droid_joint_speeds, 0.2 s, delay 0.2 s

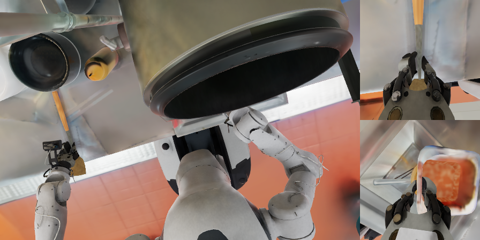R joints -91 -57 70 -126 -71 -6 63, 371 -146 57, 56 31 -77, 63 -76 15, 13. L joints 72 8 -29 -99 4 -6 -19, 269 526 12, 31 -5 -95, -17 -99 0, 10. Camera 636 -83 1059, -35 10 -93, -30 -95 1

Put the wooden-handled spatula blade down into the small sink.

[0.00, 0.00, 0.00, 0.00, 0.00, 0.00, 0.00, 1.00, -0.02, 0.32, 0.03, -0.24, -0.14, -0.04, 0.04, 1.00]
